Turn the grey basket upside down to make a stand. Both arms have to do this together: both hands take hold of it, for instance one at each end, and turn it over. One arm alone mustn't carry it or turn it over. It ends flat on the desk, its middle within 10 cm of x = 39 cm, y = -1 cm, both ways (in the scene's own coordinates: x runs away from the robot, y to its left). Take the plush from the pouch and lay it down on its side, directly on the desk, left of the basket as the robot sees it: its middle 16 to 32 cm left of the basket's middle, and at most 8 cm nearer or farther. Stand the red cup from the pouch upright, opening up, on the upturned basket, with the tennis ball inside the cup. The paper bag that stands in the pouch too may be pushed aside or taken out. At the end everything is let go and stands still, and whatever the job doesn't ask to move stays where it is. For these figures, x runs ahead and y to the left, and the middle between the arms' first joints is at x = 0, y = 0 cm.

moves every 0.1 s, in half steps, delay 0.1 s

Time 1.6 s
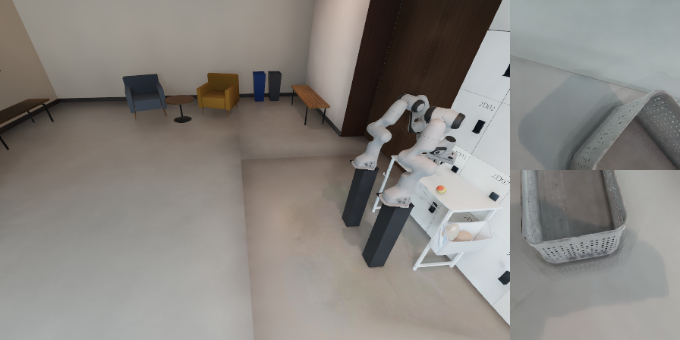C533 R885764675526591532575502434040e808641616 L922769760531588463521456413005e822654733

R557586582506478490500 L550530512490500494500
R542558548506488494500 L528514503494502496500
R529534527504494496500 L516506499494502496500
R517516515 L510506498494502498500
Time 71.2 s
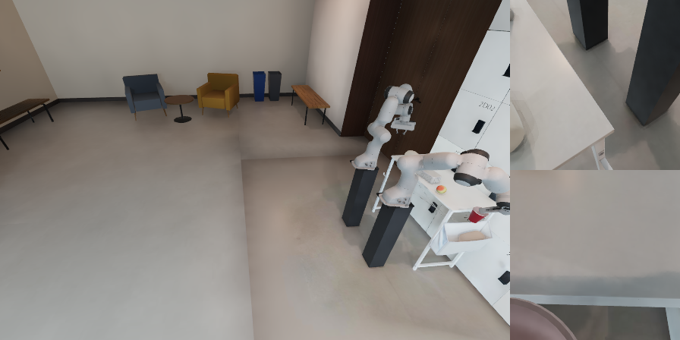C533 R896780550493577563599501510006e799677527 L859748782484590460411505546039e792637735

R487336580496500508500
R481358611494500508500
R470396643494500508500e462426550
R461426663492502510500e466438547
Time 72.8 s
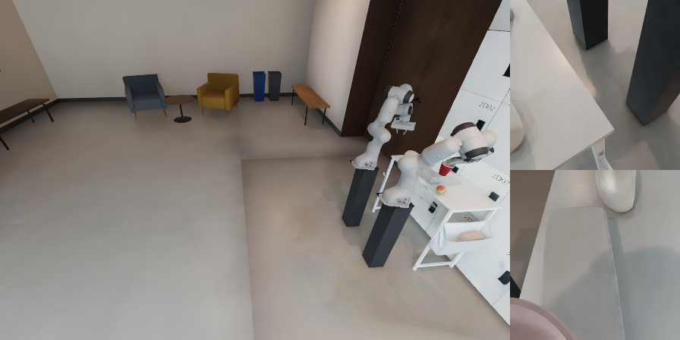C533 R885747646488581558599505513006e808650556 L859748782484590460411505546039e792637735

R489514662494504500500
R498518648494504500500e578506589
R505520616496504500500
R510522592
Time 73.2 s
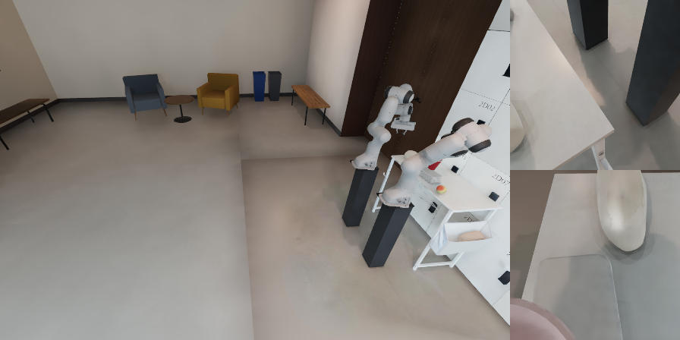C533 R881750671489583555599505513006e819649569 L859748782484590460411505546039e792637735

R512514555
R515504527
R514496509
R514492503
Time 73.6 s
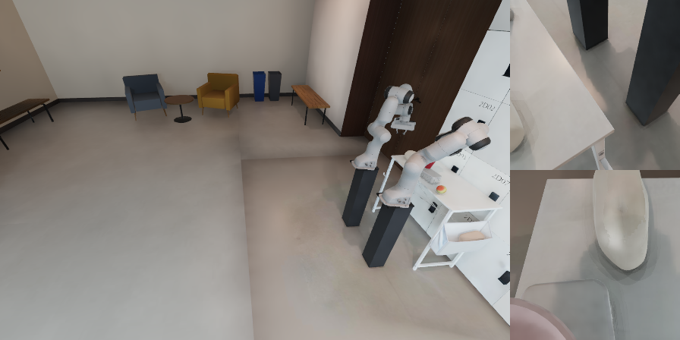C533 R881754680489583554599505513006e825650577 L859748782484590460411505546039e792637735

R512492502
R508492504
R506492506
R502494506
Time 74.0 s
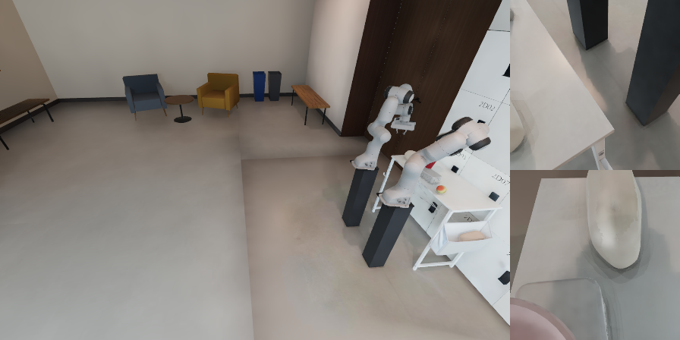C533 R882753679490583554599504511006e825650577 L859748782484590460411505546039e792637735

R500496504
R498498504
R496498502
hold
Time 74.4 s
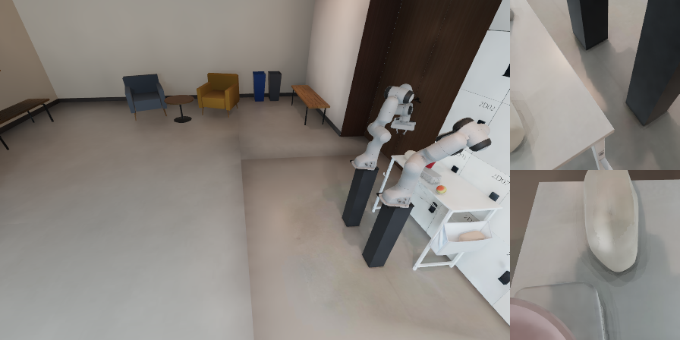C533 R883753680490583555599505511006e826651576 L859748782484590460411505546039e792637735

hold
hold
hold
hold
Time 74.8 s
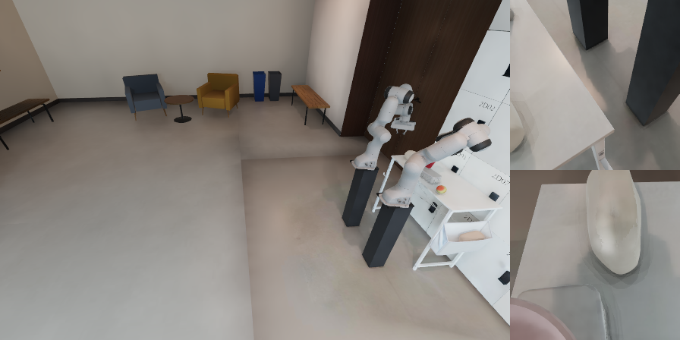C533 R882753680489583555599505512006e826651575 L859748782484590460411505546039e792637735

R500500496
R500500496
hold
hold
hold
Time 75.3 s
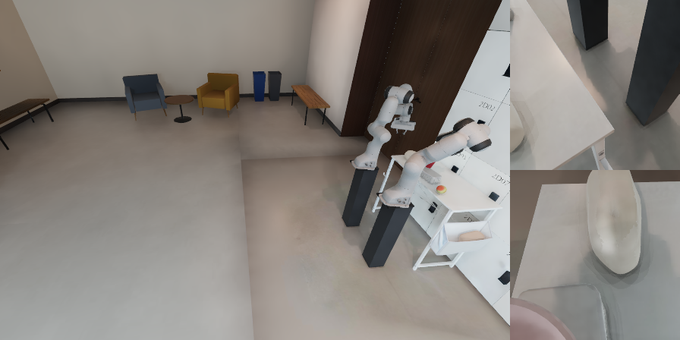C533 R883753680489583555599505512006e826652575 L859748782484590460411505546039e792637735

hold
R504514496498500502500
R508530492
R508538494
R508544498
R506538506
R508532510
